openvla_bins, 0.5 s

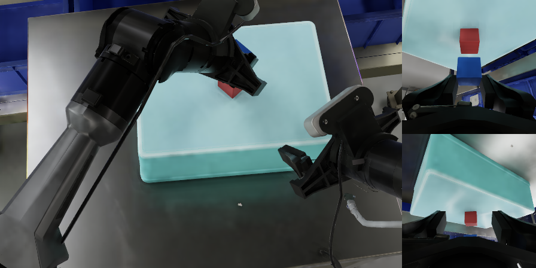R 146 4 635, -40 -21 89, -79 57 -22, 64. L 52 -116 656, 47 -12 88, -70 -65 28, 33. Camera 763, 0 -38 -92

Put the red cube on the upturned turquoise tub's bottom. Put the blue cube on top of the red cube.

136 138 126 131 126 129 193 129 133 139 126 128 128 61
